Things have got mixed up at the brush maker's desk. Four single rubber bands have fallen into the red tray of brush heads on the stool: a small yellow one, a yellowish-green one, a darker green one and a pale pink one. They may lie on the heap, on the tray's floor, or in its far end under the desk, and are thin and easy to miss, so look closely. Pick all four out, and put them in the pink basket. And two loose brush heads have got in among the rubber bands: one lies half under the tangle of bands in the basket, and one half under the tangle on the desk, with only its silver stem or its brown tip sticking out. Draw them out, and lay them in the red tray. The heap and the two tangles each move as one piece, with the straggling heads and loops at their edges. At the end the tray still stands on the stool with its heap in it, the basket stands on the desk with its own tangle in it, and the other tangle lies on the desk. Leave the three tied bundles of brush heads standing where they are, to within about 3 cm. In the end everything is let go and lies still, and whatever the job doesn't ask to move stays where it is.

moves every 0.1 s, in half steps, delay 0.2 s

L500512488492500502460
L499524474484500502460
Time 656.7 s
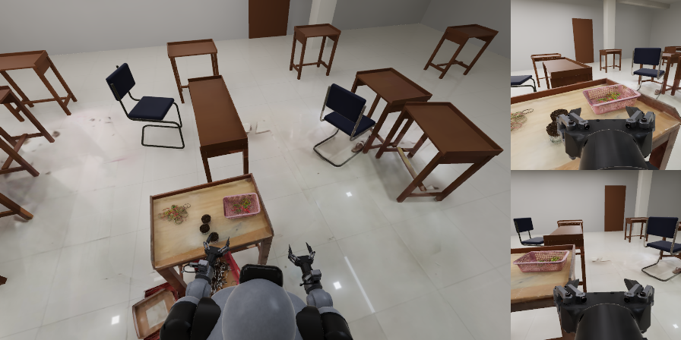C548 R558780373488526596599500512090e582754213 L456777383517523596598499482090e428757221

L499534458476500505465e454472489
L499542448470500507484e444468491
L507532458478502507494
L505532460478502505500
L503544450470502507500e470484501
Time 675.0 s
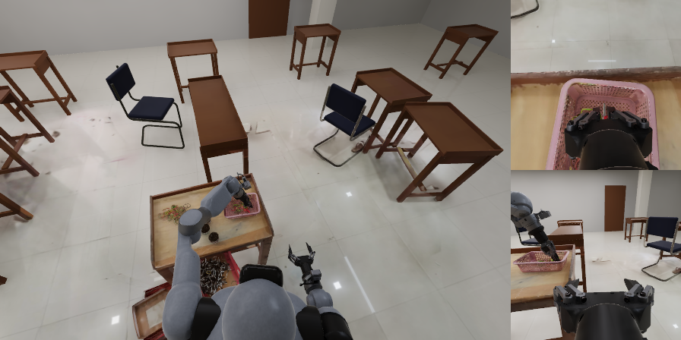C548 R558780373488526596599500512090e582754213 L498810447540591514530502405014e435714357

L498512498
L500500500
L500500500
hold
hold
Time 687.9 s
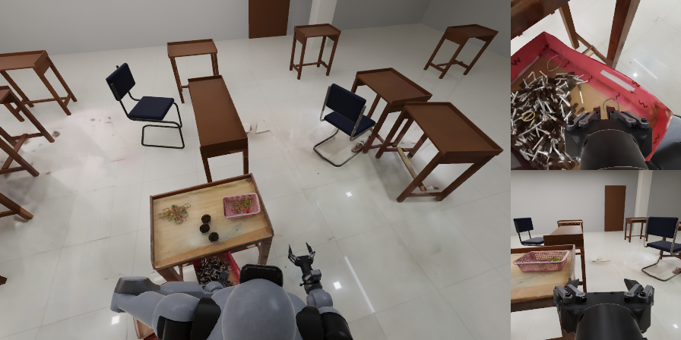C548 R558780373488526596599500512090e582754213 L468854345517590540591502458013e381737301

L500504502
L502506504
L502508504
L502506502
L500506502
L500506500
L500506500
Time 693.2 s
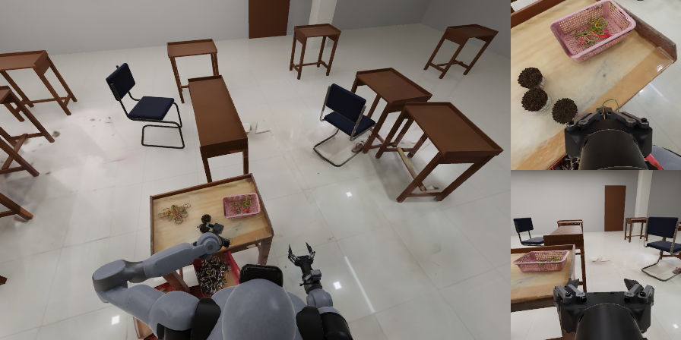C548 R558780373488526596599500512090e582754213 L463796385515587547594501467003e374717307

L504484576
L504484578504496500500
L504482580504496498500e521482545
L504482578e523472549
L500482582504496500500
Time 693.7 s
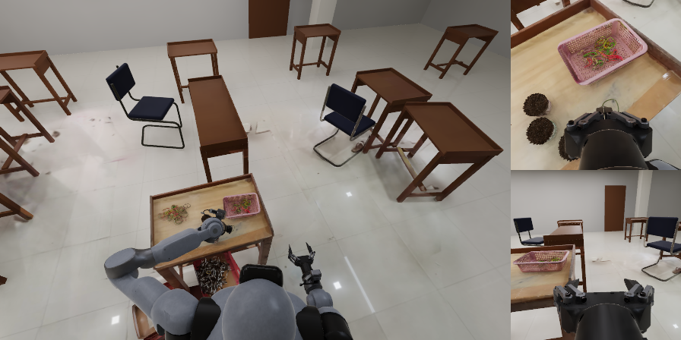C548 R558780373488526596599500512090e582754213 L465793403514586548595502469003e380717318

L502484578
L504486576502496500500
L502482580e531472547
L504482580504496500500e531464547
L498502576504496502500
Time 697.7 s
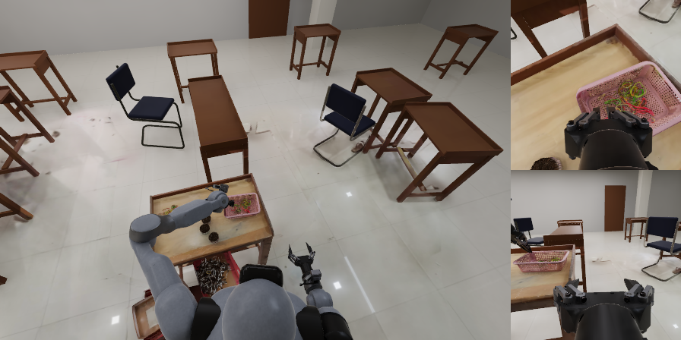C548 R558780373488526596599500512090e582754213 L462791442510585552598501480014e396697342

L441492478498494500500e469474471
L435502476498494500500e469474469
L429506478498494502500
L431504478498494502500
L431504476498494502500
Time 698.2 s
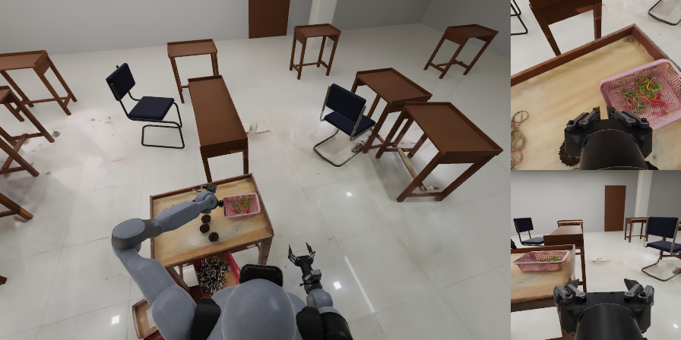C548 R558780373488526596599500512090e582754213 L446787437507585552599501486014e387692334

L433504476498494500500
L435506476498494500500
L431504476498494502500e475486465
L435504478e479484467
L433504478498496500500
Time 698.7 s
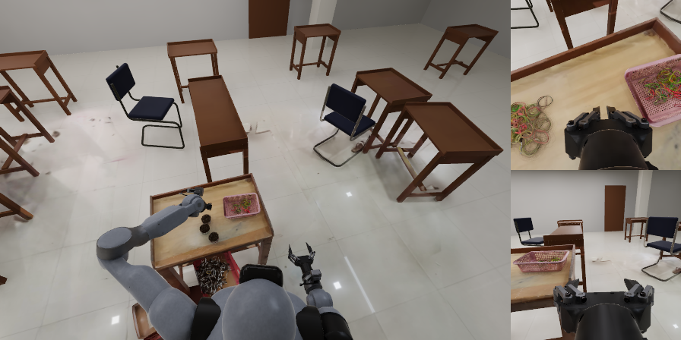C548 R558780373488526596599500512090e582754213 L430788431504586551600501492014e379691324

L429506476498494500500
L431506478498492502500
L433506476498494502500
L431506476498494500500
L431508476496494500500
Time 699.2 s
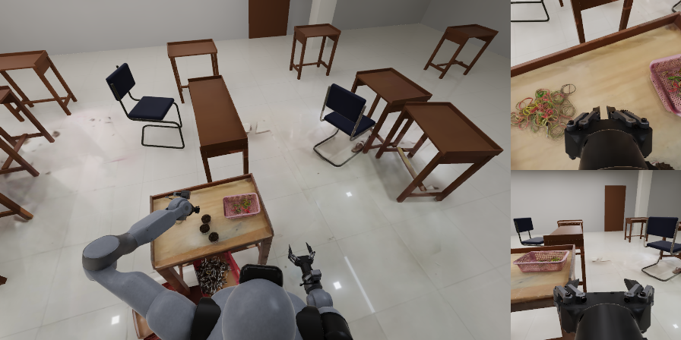C548 R558780373488526596599500512090e582754213 L413789426501587550600501497014e374689315

L431516480498494502500
L431522480498492502500
L433528478496492502500e491494480
L437536478498494502500e496494488
L440540484498494502500
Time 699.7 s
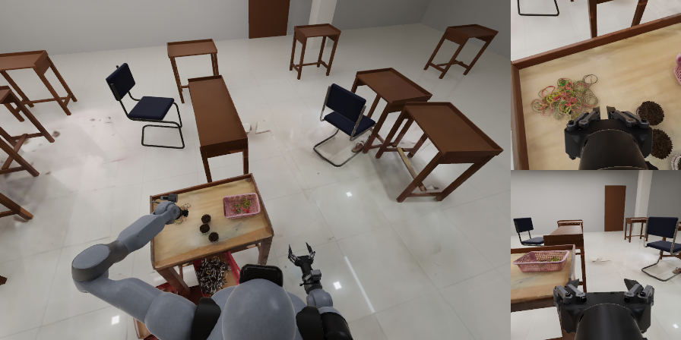C548 R558780373488526596599500512090e582754213 L397792421498587549600501502014e370689308

L442542482496494500500
L462526489
L468524487498496502500
L472524489
L472526487498496502500
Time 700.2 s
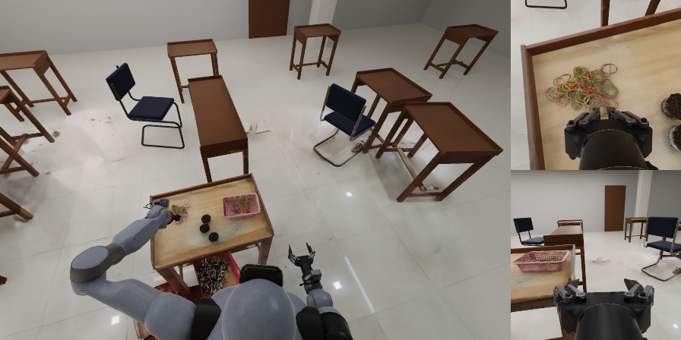C548 R558780373488526596599500512090e582754213 L385799418496588547600501506014e370689306

L474522489
L482520490
L484518492
L484516492
L486514492498498500500e502490508
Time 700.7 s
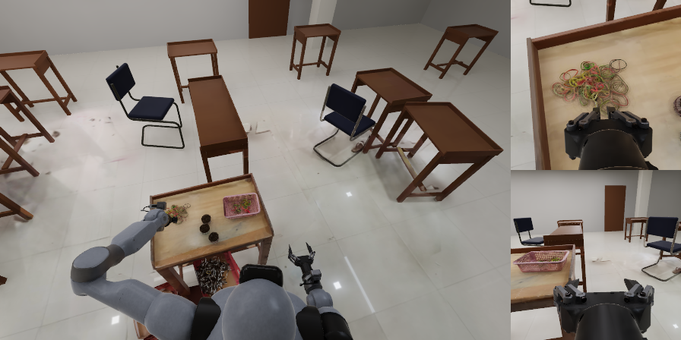C548 R558780373488526596599500512090e582754213 L380804416495588547600501508014e370690306

L486514492e504490508
L488508494
L492504496
L496502498
L496502498
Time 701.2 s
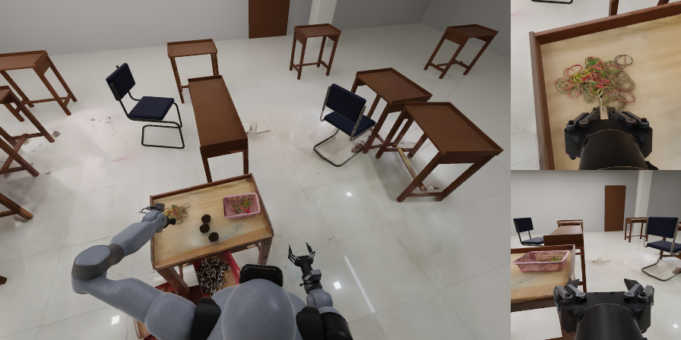C548 R558780373488526596599500512090e582754213 L378806415495588546600501509014e370689307

L498502498
hold
L498502498
L498502498
L498502498
L498502498
hold
L498508500498498500500
L498512502496496500500
L498512502
L498512502496498500500
L498516500
L502512500
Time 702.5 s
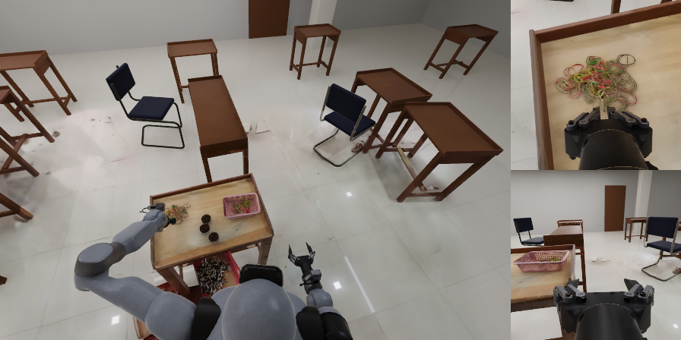C548 R558780373488526596599500512090e582754213 L377808416494589545599502511014e371689309

L500510498e506490514
L502506498e506488514
L500504500
L502504500
L502506500
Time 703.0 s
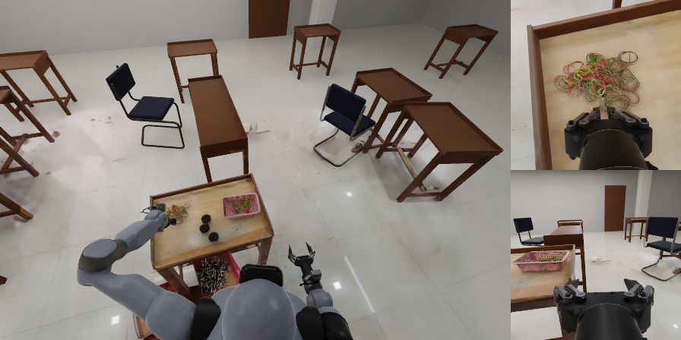C548 R558780373488526596599500512090e582754213 L377810416493590544599502511014e372688312

L502508498
L502510496
L500500500
L500500500500500500500
hold
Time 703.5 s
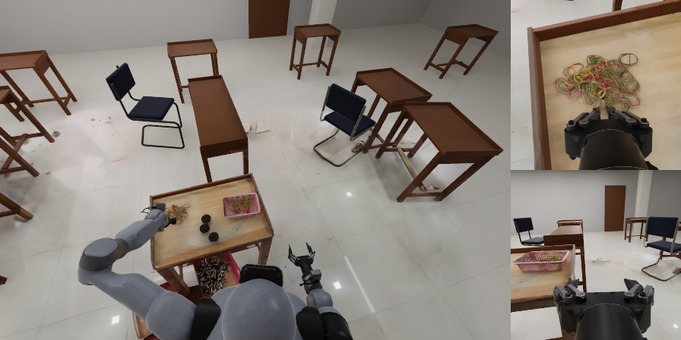C548 R558780373488526596599500512090e582754213 L377810417493589545599502511014e373688313

hold
L500504498
L500504498
L500504498
L500504496
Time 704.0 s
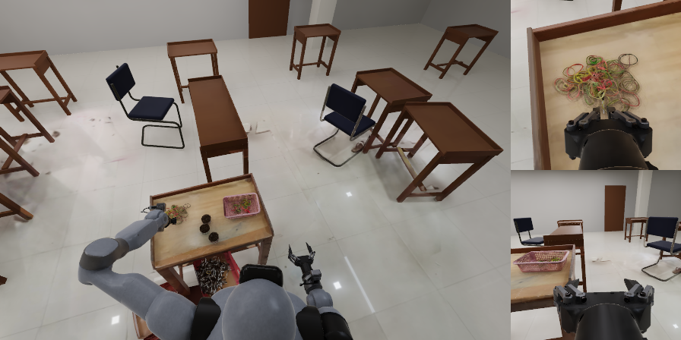C548 R558780373488526596599500512090e582754213 L377810418493589545599502511014e373688313

L500504496
L500504496
L500504496
L500504496
L500504496
L500504496
L500504496498500500485
L500504496498500500485
L502504496500500500493
L502504498
L502504498
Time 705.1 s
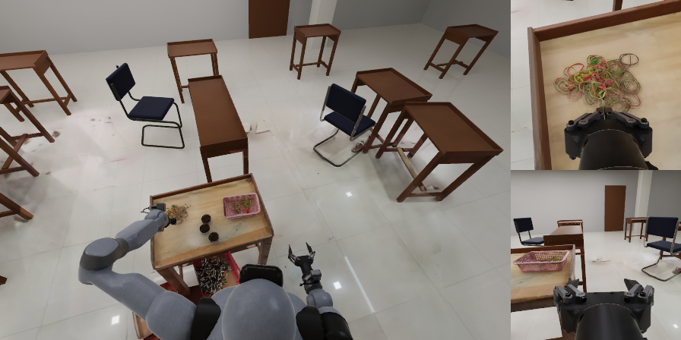C548 R558780373488526596599500512090e582754213 L376811418493589545599502511003e373688313

L502502496
L502502496
L502502496
L502502496
L502502496
L502502498
L500502498
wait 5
L500498498484500498498
L502492496470500497498
L500488496470500497498
L496486496476500497498
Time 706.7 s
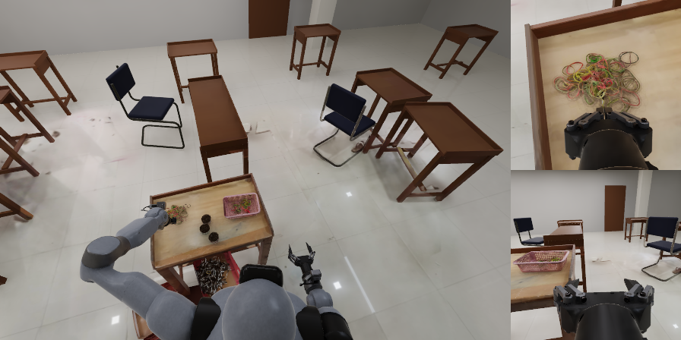C548 R558780373488526596599500512090e582754213 L377811417494592538599502511003e374687316

L494488488488500500498e521468529
L491490480494500502498
L499488472502498502498
L505484472510500500498
L513472464520500499498e458480421
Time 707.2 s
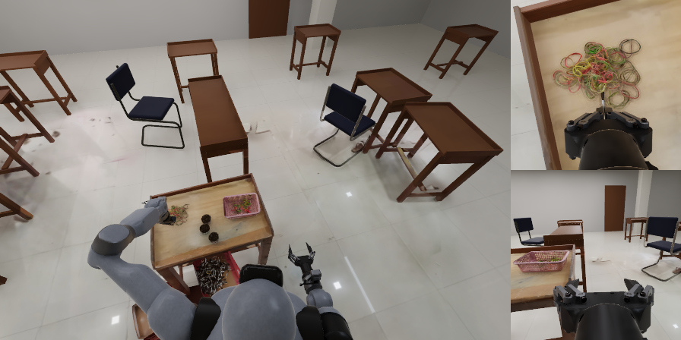C548 R558780373488526596599500512090e582754213 L377809411495597523599503511003e378683321

L511460458526500501498e451490391
L539470453518502500498
L563484456508502498498
L571486466506504498498
L565488466506504498498
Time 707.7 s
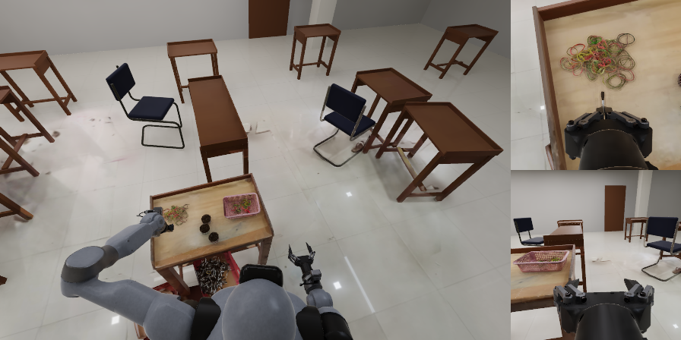C548 R558780373488526596599500512090e582754213 L380804400494593535599503512003e369682302

L563490462
L561488464504504500498
L563488464
L563490462504502500498
L563490462506502498498
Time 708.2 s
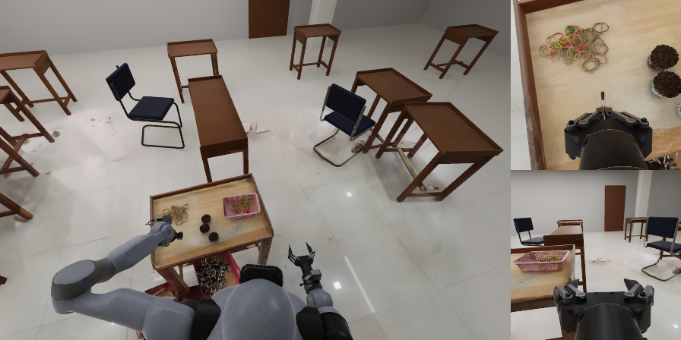C548 R558780373488526596599500512090e582754213 L395803389494593537600502509003e366685293

L563490460504502498498
L561490460504502498498
L561488462504504498498
L559490460
L561490460504502500498
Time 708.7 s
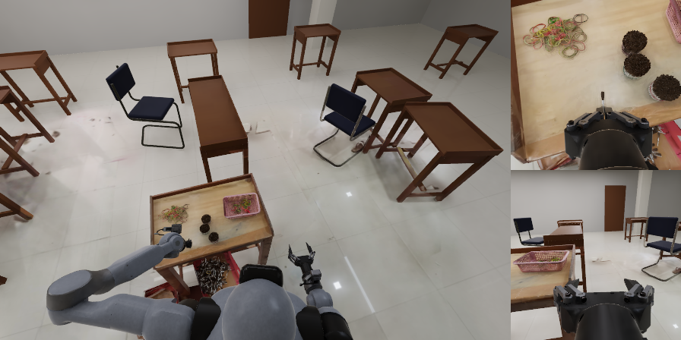C548 R558780373488526596599500512090e582754213 L410802378496592539600502507003e365688287

L561492458
L561494456504504500498
L561494456
L561494454
L561496456502504498498
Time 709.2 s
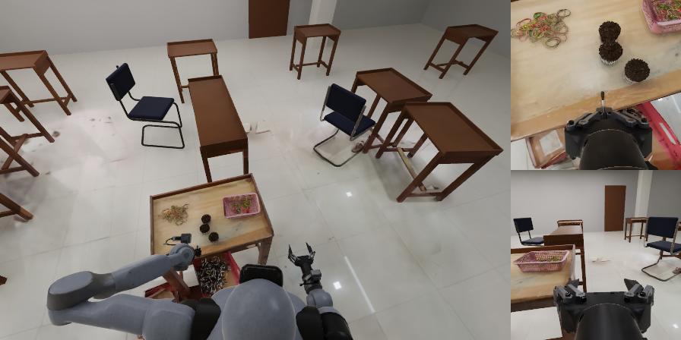C548 R558780373488526596599500512090e582754213 L424800367496591542600502506003e365688288

L561498456e509496540
L557500457502502500498
L559512462504504500498
L559528464504506500498
L553534465
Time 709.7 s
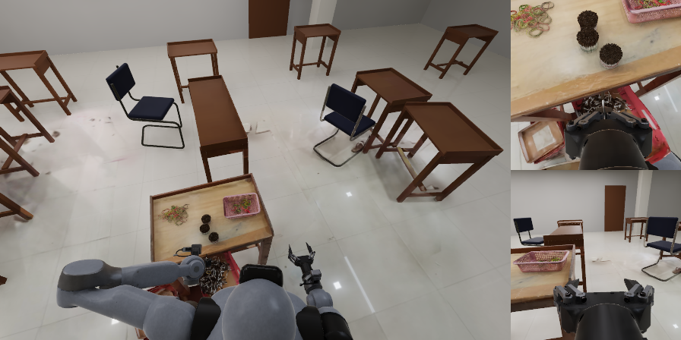C548 R558780373488526596599500512090e582754213 L438800356497590544600501504003e368686300

L545544473502504500498
L542554483e544550579
L534560485502502500498e544560567
L532562491
L530564491504502502498
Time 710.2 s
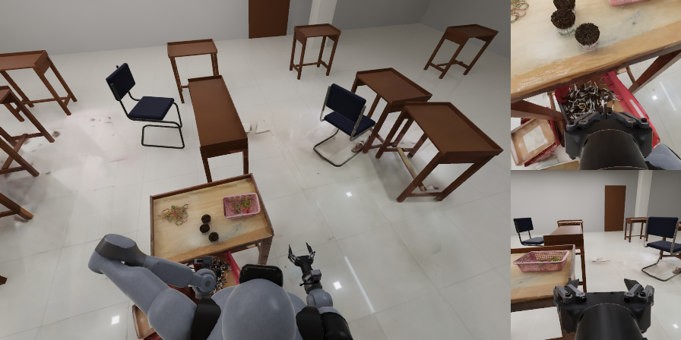C548 R558780373488526596599500512090e582754213 L450812348499589546600501501003e379692323

L530562495
L530564493502502500498e533572521
L528566499504502500498e524574505
L526566497
L526566501504502500498
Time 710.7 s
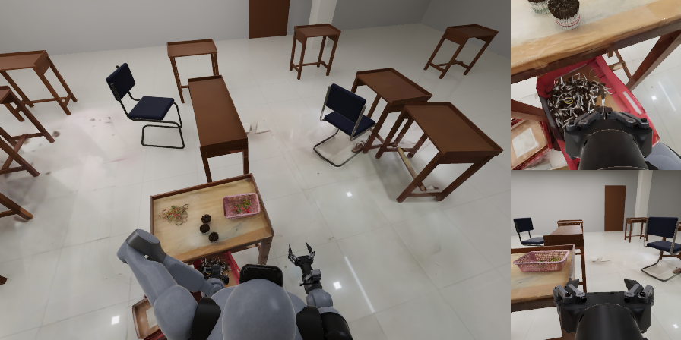C548 R558780373488526596599500512090e582754213 L458828346499588547600502498003e390708334

L524566505e522566493
L520562505504502500498e514564482
L512538506
L510530508
L514530510
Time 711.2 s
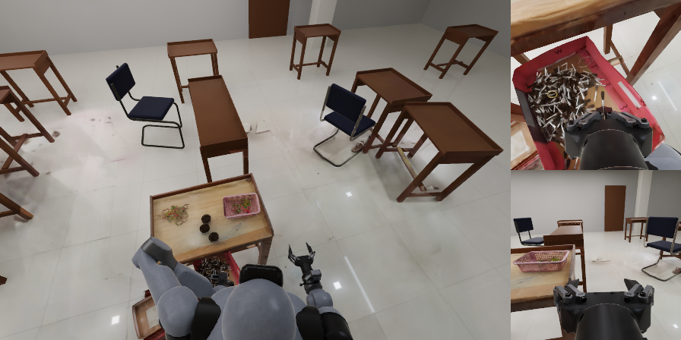C548 R558780373488526596599500512090e582754213 L463844344500587549600502496003e396724334

L510530510e504532482
L508524508e495530476
L506520508504498498498
L506514510
L506512508
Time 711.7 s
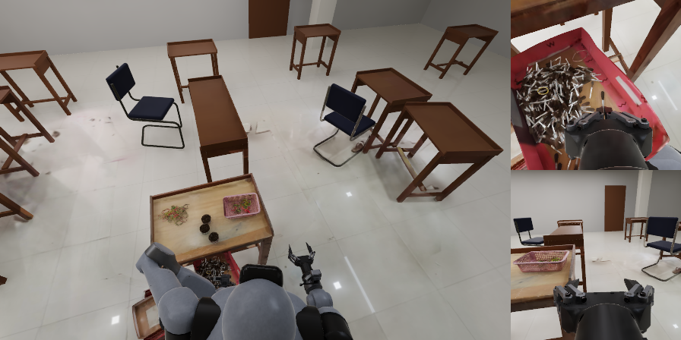C548 R558780373488526596599500512090e582754213 L466851344500587549600502496003e398731331

L506510510
L508512510e498516486
L506510508e496518482
L502506506
L500500508
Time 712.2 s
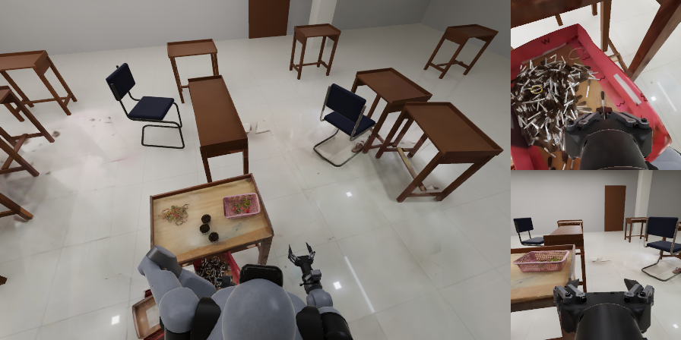C548 R558780373488526596599500512090e582754213 L467855345501587550600501496003e399734330

L500498510
L502496510
L502496510
L502496508
L500496508
L500496508
L502496508
L502496508
L502496508
L502496508
L502496508
L502496508
L502498508
L500498506
L500498504
L500498504
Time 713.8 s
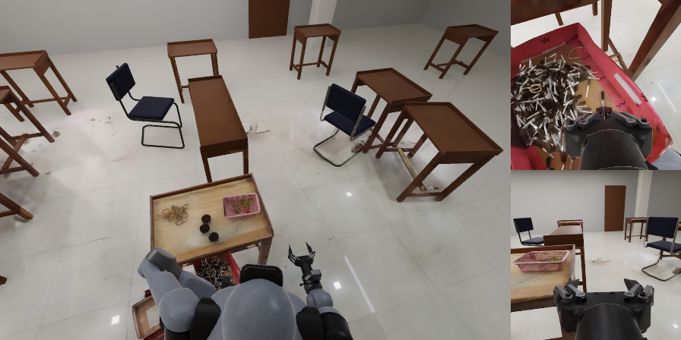C548 R558780373488526596599500512090e582754213 L467855345501586550600501496003e398735329

L500498504
L500498504
L500500504
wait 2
L500498502500502500514
L500498502500502500511
L487480526506498502508
L471466551512494502500
L464472565512492500500e467482479
L464486565512494500500e469490475
L464494561512492500500
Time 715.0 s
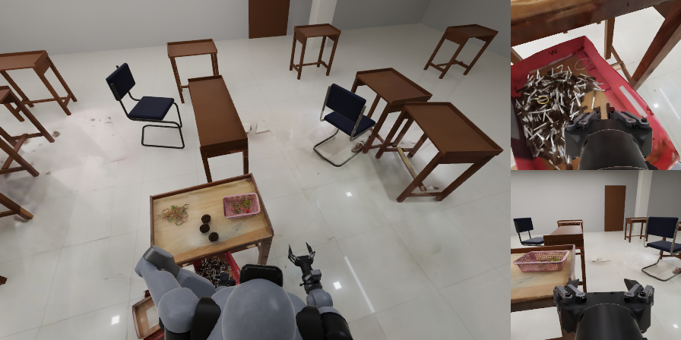C548 R558780373488526596599500512090e582754213 L464851352499583555600502498012e396732329

L464498559510492502500
L464500563510494502500
L466500563510494500500e488502482
L475502541506494500500e488506482
L481510527506496502500
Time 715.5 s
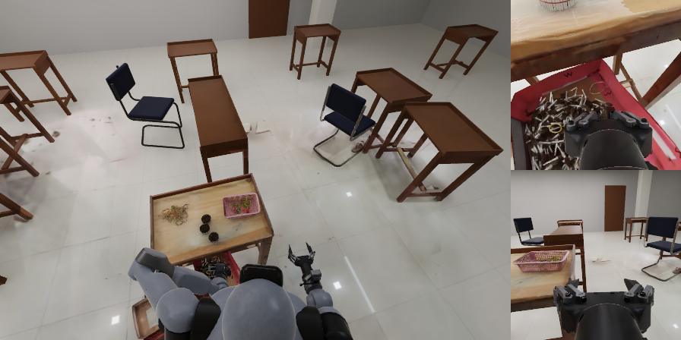C548 R558780373488526596599500512090e582754213 L456849368496577563600502504012e392730325

L485516522506498502500
L485518524
L489514520502498500500
L490512514502496500500e500514488
L492512510e498514486
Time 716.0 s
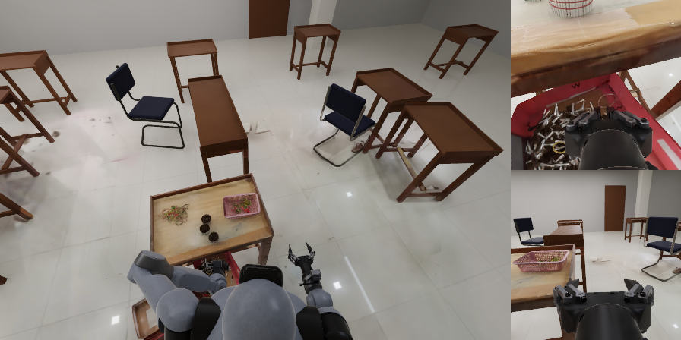C548 R558780373488526596599500512090e582754213 L451851376494574567600502507012e391732323

L492512508502498500500
L490508510
L492510508502500500500
L496508508
L496506502
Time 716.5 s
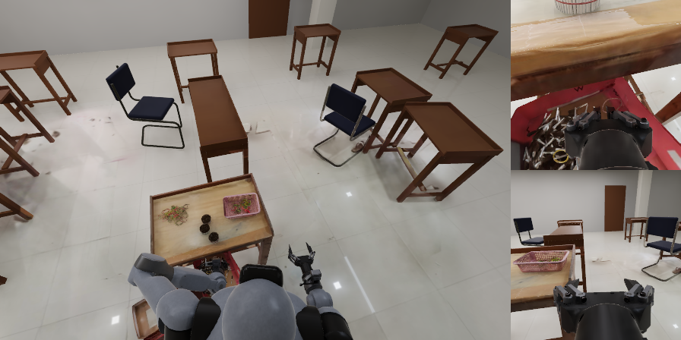C548 R558780373488526596599500512090e582754213 L449853380493572569600502509012e391734322

hold
L500504496
L502504498
L500504498
L502502498
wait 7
L500506498
L502510498
L500510500
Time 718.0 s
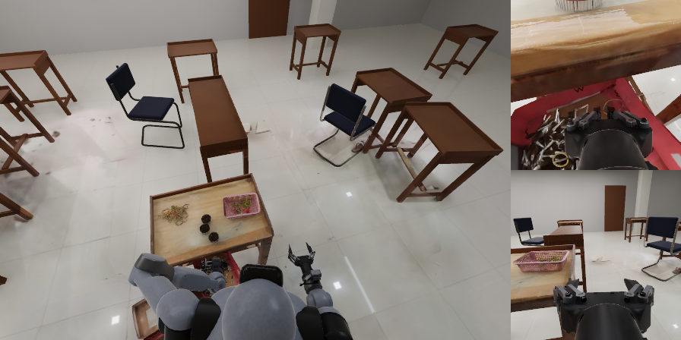C548 R558780373488526596599500512090e582754213 L448854381493572569600502509012e392735322

L500506502
L498504502
L500504500e500510488
L500506500e498512486
L496506498
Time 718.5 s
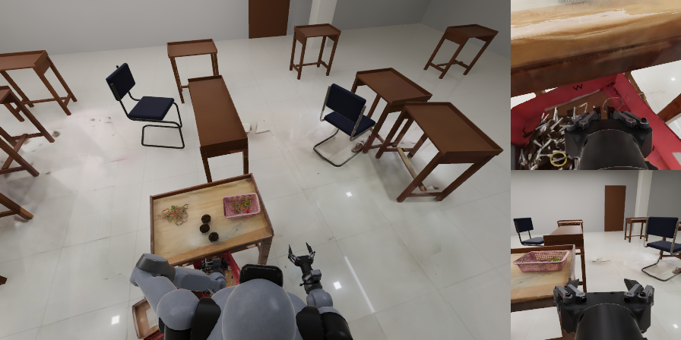C548 R558780373488526596599500512090e582754213 L449856381493572569600502509012e392736322

L500500500
hold
hold
hold
L498502500
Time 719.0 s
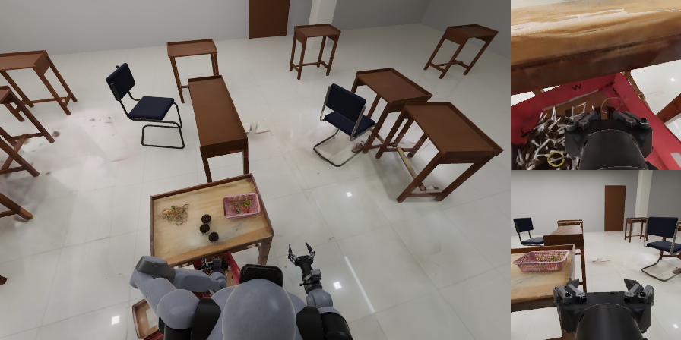C548 R558780373488526596599500512090e582754213 L449856381493572569600501509012e392737320

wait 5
L500504500500500500495
L500504500500500500495
L498504500500500500495
L496504498500500500495
L498504498500500500495
L500504496
L500504496
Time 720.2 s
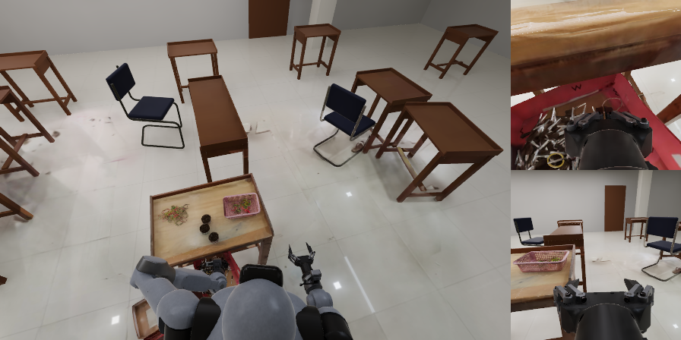C548 R558780373488526596599500512090e582754213 L449856381493572569600501509004e393737320

L500504496
L500504496500500500508
L500504496
L500504496
L500504496
L504492484
L505480470
L513454444
L516436428
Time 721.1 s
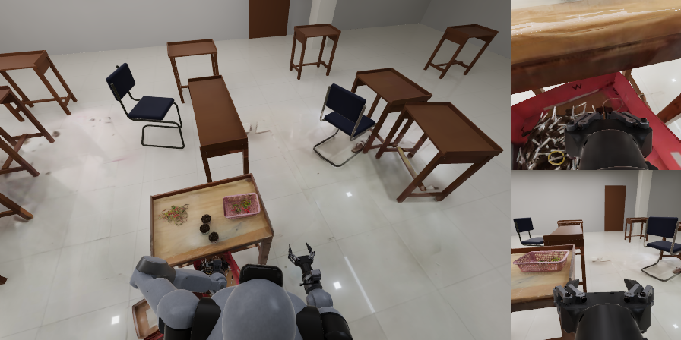C548 R558780373488526596599500512090e582754213 L450855378492572569600502509004e391736319

L524424421e465484465
L524420427e467488461
L520412437
L521404451498502496500
L515394478498508496500
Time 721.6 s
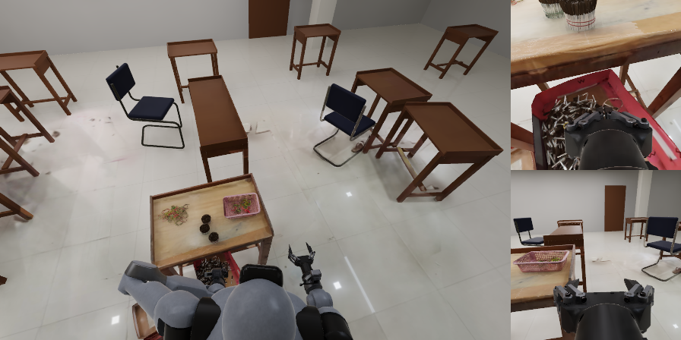C548 R558780373488526596599500512090e582754213 L452838362492572569600503509004e385732314

L512390494498510498500e455444465
L508388510500510498500e457442461
L508388516500510496500
L513396542500510496500
L522404561500512498500
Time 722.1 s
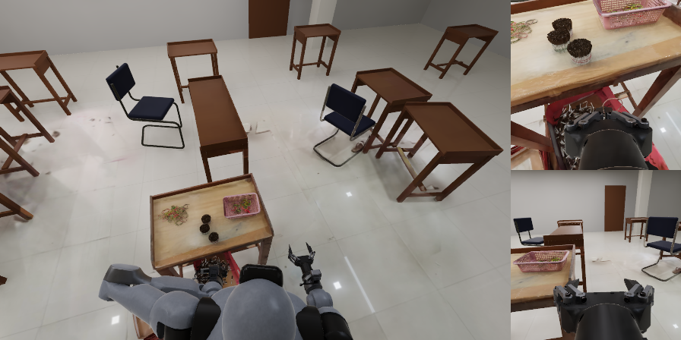C548 R558780373488526596599500512090e582754213 L454813358497574567600503502004e376721307

L524430575502510498500
L522456577504506498500
L520472576502504500500
L520478576502504500500e511510520
L522480577502506498500e513512520
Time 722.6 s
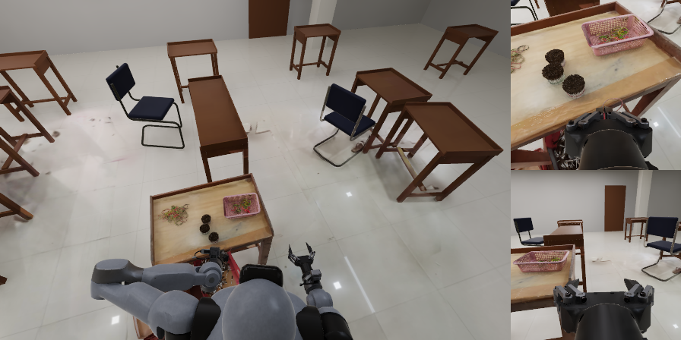C548 R558780373488526596599500512090e582754213 L459797372503575566600502493004e373712308

L518486574
L518484576502504500500
L520482578502506500500
L518484576500504500500
L518484576500504500500
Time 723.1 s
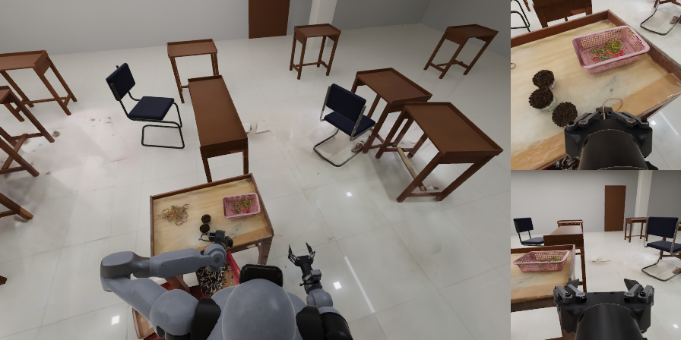C548 R558780373488526596599500512090e582754213 L465794389507576565599502487003e377714315

L520484578502504500500
L518484578502504500500e523514527
L518484574500504498500e523514525
L518486574500504498500
L518486574500504500500
